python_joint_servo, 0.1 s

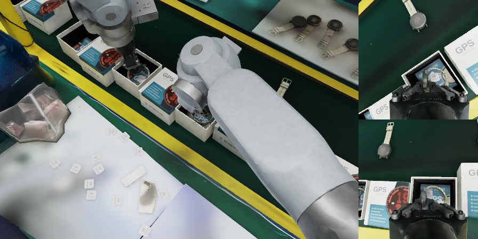R joints -1 80 -63 69 136 -20 54, 566 92 29, 29 23 -93, 1 -97 -24, 12. L joints -39 -72 140 -78 -126 23 -1, 574 295 28, 24 12 -96, -56 -80 -24, 12. Camera 216 -123 646, 41 31 -86, 60 -80 0
right.servo_j([-0.011, 1.402, -1.091, 1.210, 2.372, -0.351, 0.942])
right.gripper.move(0.012)
left.servo_j([-0.676, -1.257, 2.437, -1.364, -2.204, 0.400, -0.026])
left.gripper.move(0.012)

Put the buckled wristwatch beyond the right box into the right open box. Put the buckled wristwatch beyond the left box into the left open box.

right.servo_j([-0.013, 1.404, -1.092, 1.207, 2.373, -0.351, 0.943])
right.gripper.move(0.000)
left.gripper.move(0.004)
